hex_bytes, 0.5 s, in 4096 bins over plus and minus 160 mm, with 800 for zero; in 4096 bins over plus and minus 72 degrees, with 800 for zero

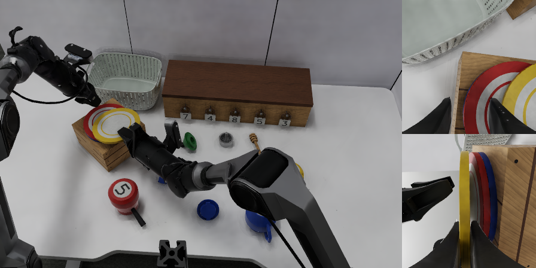R -187 773 594, -70 16 69, 12 99 -11, 7. L -284 757 697, 37 90 22, 76 -15 -64, 31. Camera 891, 0 79 61, 100 0 0

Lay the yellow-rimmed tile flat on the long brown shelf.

9336D56E08098417DFFFF800800800800800800B38
